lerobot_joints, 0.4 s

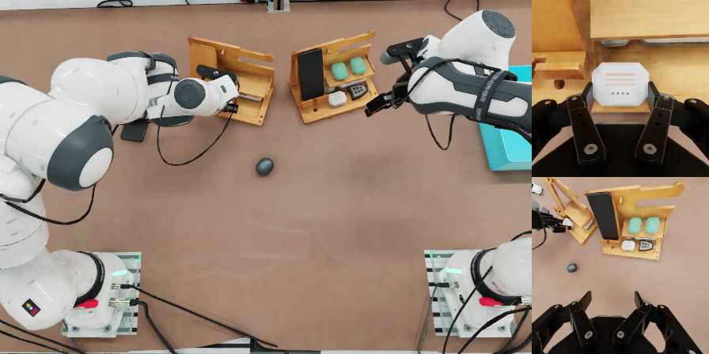R joints 3 -13 25 -145 31 142 -20, 416 -258 217, 8 32 -95, 41 -87 -26, 88. L joints -43 32 17 -124 48 179 -63, 543 194 37, 43 -8 -90, -29 -96 -6, 60. Camera -48 26 1045, 32 2 -95, -1 -100 -3
{"right_j1.pos": 2.6, "right_j2.pos": -12.7, "right_j3.pos": 25.3, "right_j4.pos": -144.8, "right_j5.pos": 30.9, "right_j6.pos": 142.0, "right_j7.pos": -19.5, "right_grip.pos": 100, "left_j1.pos": -43.4, "left_j2.pos": 31.5, "left_j3.pos": 16.7, "left_j4.pos": -124.5, "left_j5.pos": 48.2, "left_j6.pos": 178.9, "left_j7.pos": -62.7, "left_grip.pos": 68}

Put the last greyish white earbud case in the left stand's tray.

{"right_j1.pos": 2.6, "right_j2.pos": -12.7, "right_j3.pos": 25.3, "right_j4.pos": -144.8, "right_j5.pos": 30.9, "right_j6.pos": 142.0, "right_j7.pos": -19.5, "right_grip.pos": 100, "left_j1.pos": -43.0, "left_j2.pos": 33.8, "left_j3.pos": 16.3, "left_j4.pos": -122.2, "left_j5.pos": 47.5, "left_j6.pos": 179.3, "left_j7.pos": -62.5, "left_grip.pos": 29}
